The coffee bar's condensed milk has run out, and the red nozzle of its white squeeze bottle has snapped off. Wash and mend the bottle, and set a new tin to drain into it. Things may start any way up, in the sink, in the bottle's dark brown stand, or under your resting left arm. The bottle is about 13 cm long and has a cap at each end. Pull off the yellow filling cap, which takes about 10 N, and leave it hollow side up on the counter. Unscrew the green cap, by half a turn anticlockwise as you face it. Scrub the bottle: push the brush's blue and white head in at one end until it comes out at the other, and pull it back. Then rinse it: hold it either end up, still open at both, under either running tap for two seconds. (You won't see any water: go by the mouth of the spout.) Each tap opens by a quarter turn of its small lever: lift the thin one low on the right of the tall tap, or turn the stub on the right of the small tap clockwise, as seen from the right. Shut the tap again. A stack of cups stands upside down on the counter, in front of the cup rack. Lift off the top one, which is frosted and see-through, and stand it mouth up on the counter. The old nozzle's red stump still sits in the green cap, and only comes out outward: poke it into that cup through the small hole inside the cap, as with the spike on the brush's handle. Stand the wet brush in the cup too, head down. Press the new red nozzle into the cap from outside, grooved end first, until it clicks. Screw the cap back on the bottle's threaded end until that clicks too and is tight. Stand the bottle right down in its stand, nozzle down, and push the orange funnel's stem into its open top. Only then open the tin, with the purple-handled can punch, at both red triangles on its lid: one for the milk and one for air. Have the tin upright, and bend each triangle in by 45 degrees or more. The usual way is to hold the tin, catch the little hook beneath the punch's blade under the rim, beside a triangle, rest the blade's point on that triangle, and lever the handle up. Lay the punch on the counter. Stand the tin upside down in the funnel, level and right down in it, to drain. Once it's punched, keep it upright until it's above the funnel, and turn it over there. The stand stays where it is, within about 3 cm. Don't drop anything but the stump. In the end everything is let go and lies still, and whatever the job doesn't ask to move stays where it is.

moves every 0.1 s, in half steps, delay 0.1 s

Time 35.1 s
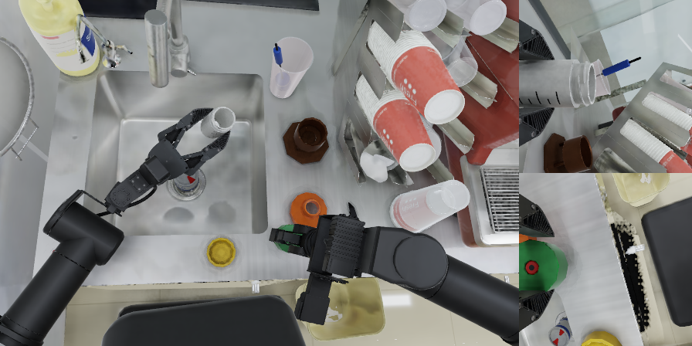C572 R541713275489598517403485521059e624638225 L504696335573501568566524429052e419681217

R509530487 L505514504474494471490
R503510500500500500520 L500508503488496486490
R500502503500500500520
R499500502500500500517 Le486496505
R498498503502500501507 Le485496507
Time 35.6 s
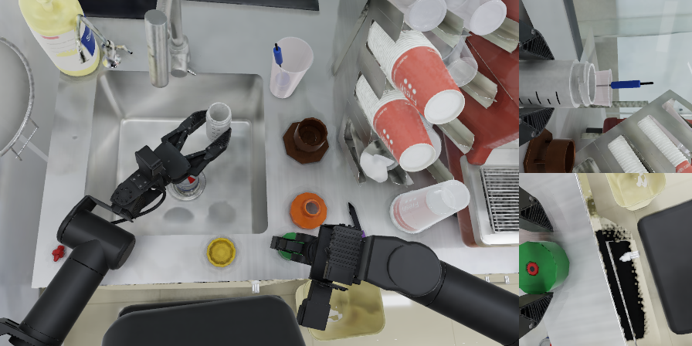C572 R543719272490598516403487522073e625637223 L504699336570500571571500430052e425683215

R498498503 L502498497
R499496504 L502498497
R499496504
R499496504
R499496504
R499496504
R499496504
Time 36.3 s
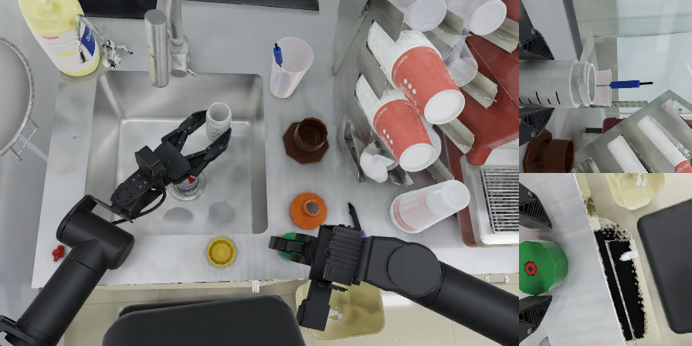C572 R543719272490598516403487522077e625637223 L505699336570500571571500430052e423682215

R499496504
R499496502
hold
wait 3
R500470503
R500442503
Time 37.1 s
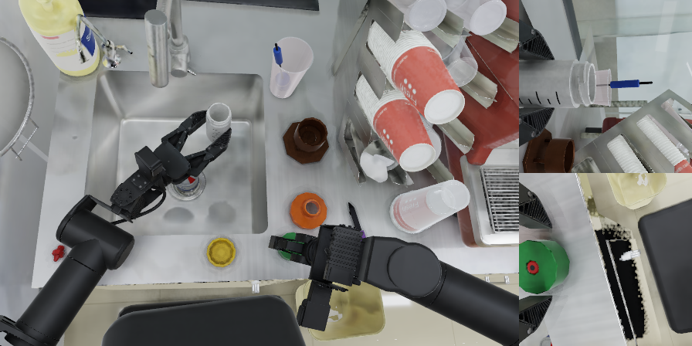C572 R542718272489598516403486522077e625636223 L505699336570499571571500430052e423682215

R497420528514496495500
R495410548526492492500
R483418577544486487500
R481432600556482484500
R470442602557482487468
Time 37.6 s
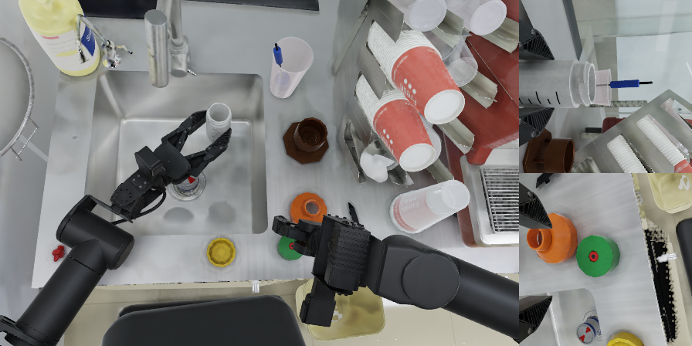C572 R542699285496592538401491512077e625635227 L505699336570499571571500430052e423682215

R475446606559482484468e467564515
R473450604557482482475e465560514
R477454607553484484491
R477456610551484485500
R481458610551484485500
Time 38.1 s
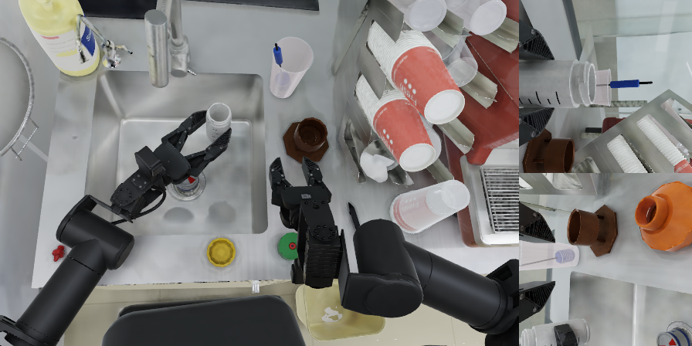C572 R536686310498563577400504495046e618647230 L505699336570499571571500430052e423682215

R482462613548484485500
R485466615546486484500
R489472603539490487500e471530516
R489478586533492489500e474526516
R491486563522494494500
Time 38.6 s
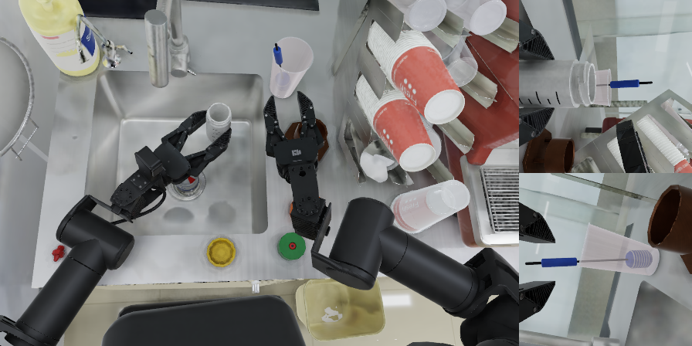C572 R532674342492521597404524487045e612654235 L505699336570499571571500430052e423682215

R495492544515496496500
R498494523508498499500
R498502506
hold
hold
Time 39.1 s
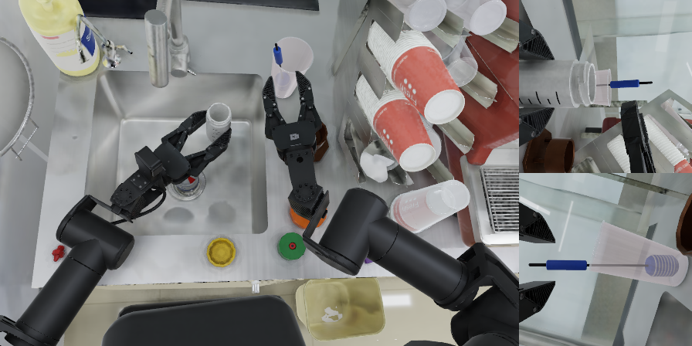C572 R531672349489512599405528487045e609656238 L505699336570499571571500430052e423682215

R497500520
R496502539501500498500
R496500559
R494502572504500498500
R496500559
R498504540
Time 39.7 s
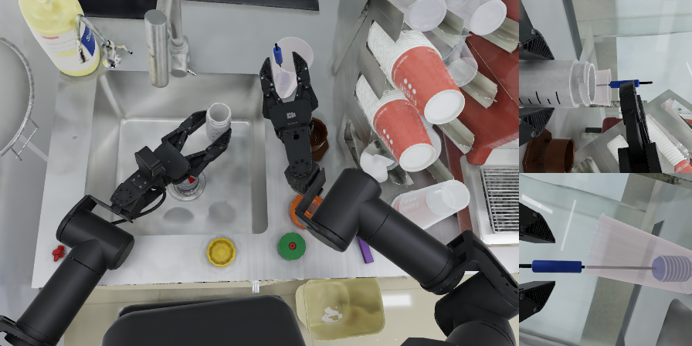C572 R530673361489510599405529487045e604658243 L505699336570499571571500430052e423682215

R497500520500500500460
R499498509500500500460
R499500502500500500465
R500502500500500500484
R500502500500500500485
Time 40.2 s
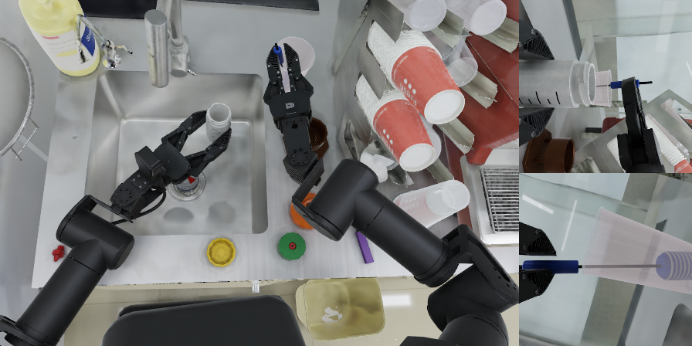C572 R530673365489510599405529487016e602658245 L505699336570499571571500430052e423682215

R500502500500500500485
R500474500500500500485
R500446500
R500396503
R502372504
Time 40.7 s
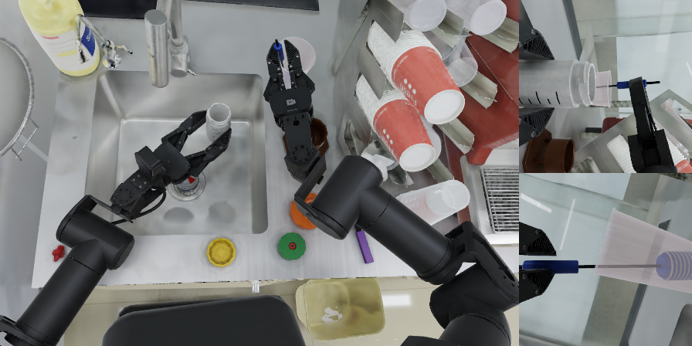C572 R529667365489512599405529486016e603656247 L505699336570499571571500430052e423682215

R502354504
R504356505
R495370496503498502490
R487382488499494504490
R462428465494484508490
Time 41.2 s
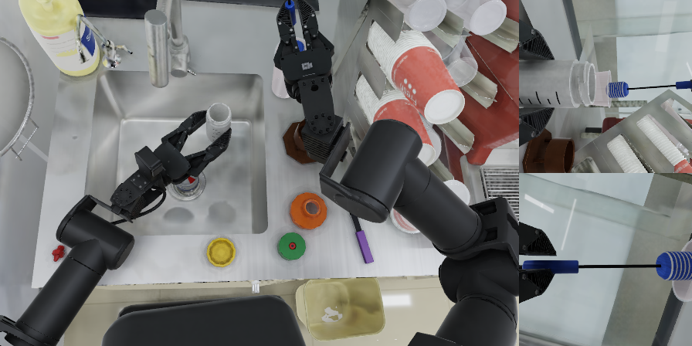C572 R529638364487513598405528484016e604648255 L505699336570499571571500430052e423682215

R446462448491476513490
R436494436485472514490
R443496436486474512490
R440498434486472512490
R440500436485472514490
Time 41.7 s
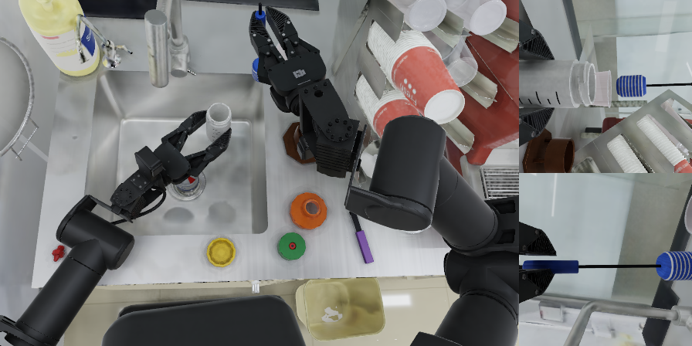C572 R513632349464522591409514460016e605645257 L505699336570499571571500430052e423682215

R448498445486478512490
R455498453489482509490
R466496465492486507490
R476496475496488505490
R488496486498494503490
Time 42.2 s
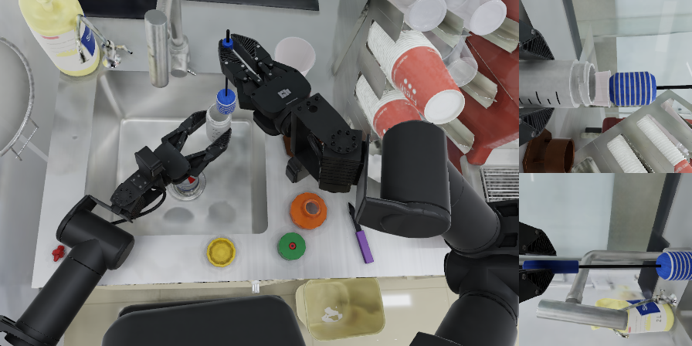C572 R502632337446527580417501444016e605645257 L505699336570499571571500430052e423682215

R496498495e493508500
Re493508500
hold
hold
hold
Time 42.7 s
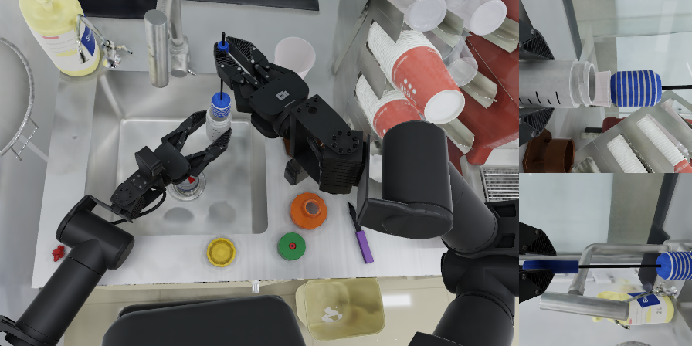C572 R501632336444527579418500442016e604647256 L505699336570499571571500430052e423682215

R502512501503500502490
R500524503506500502490
R500540497
R499544494
R499556494
R498568496
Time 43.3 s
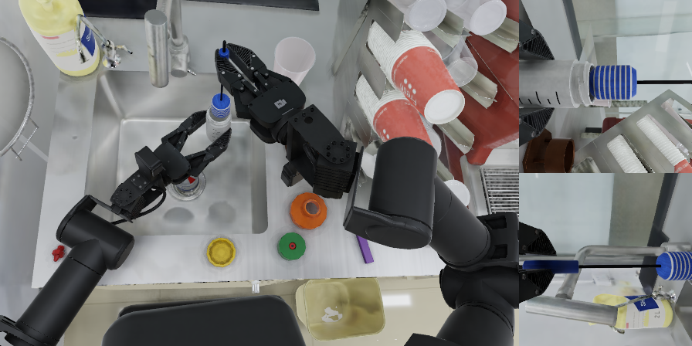C572 R501638337444523580418501443016e605651251 L504699336570500571571500430052e423682215

R502592497 L502494501
R502602497 L502492501
R502604497
R502606497
R504606498
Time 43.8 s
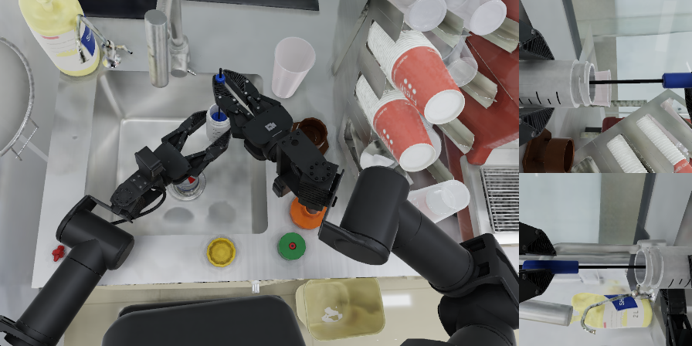C572 R500658336444523580418501442015e606657241 L505699336571499571571500429052e423682215

R504606498
R504586498
R502568497
R501514498
R501474498
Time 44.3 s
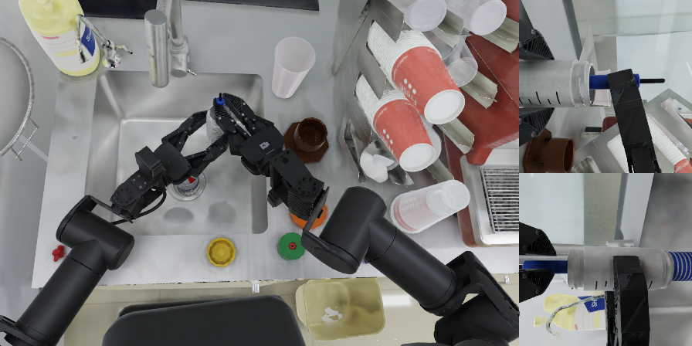C572 R501677336444525579418501442015e606661235 L505699336571499571571500429052e423682215

R499420502
R500394503 L499504502
R498378503506500502490 L497506500
R500384503
R500384503
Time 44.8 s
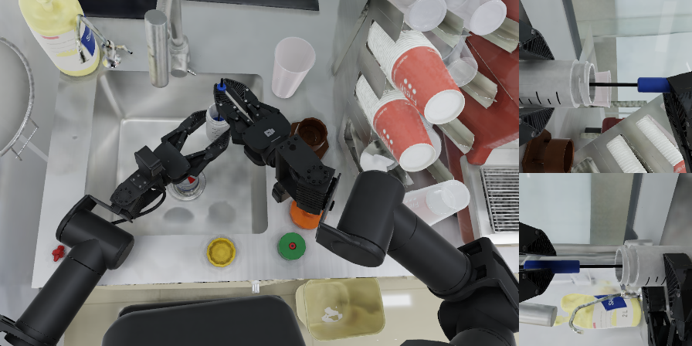C572 R501659336445526579418500443015e606657241 L504699336570499571571500430052e423682215

R499382504
R498394503
R499406502
R499432502
R499450504e487490525
